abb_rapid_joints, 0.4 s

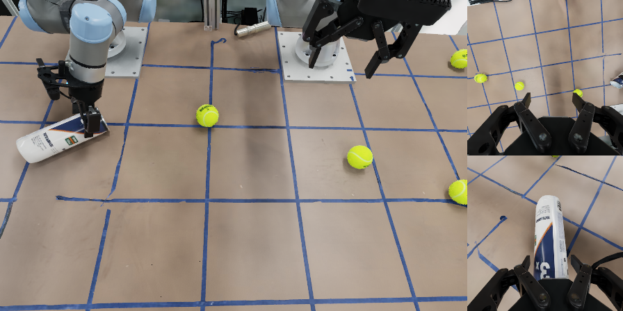R joints 87 -87 152 -171 -111 52, 350 -349 47, 23 -36 -90, -84 -54 1, 88. L joints -91 -84 -92 -88 87 7, 471 214 384, 9 -6 -99, -16 -99 4, 88. Camera 812 18 701, -49 6 -87, 2 100 6
T_ROB_R: MoveAbsJ [87.4,-87.0,152.2,-171.5,-111.1,52.3], vmax, fine, tool0;
T_ROB_R: g_MoveTo 87.6;
T_ROB_L: MoveAbsJ [-91.4,-83.9,-92.0,-88.1,87.1,6.8], vmax, fine, tool0;
T_ROB_L: g_MoveTo 87.6;

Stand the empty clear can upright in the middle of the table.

T_ROB_R: MoveAbsJ [85.8,-81.8,152.7,-177.6,-110.4,50.9], vmax, fine, tool0;
T_ROB_R: g_MoveTo 83.5;
